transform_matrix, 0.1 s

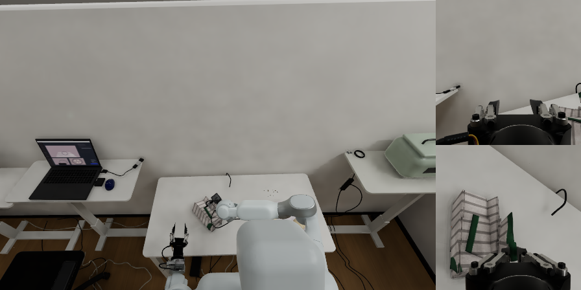R 550 67 162, 52 7 -85, 53 -81 25, 12. L 414 300 219, 100 5 -6, 3 -97 -26, 53. Camera -82 76 1356, 70 0 -72, -2 -100 -2
right matrix: 0.674 0.529 0.516 0.550 0.583 -0.810 0.070 0.067 0.455 0.254 -0.854 0.162; gripper: 0.012
left matrix: 0.074 0.032 0.997 0.414 -0.256 -0.965 0.050 0.300 0.964 -0.259 -0.063 0.219; gripper: 0.053

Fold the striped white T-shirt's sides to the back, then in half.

right matrix: 0.597 0.576 0.559 0.562 0.659 -0.749 0.069 0.055 0.458 0.327 -0.827 0.191; gripper: 0.000
left matrix: 0.065 0.027 0.998 0.415 -0.272 -0.961 0.044 0.299 0.960 -0.274 -0.055 0.220; gripper: 0.051
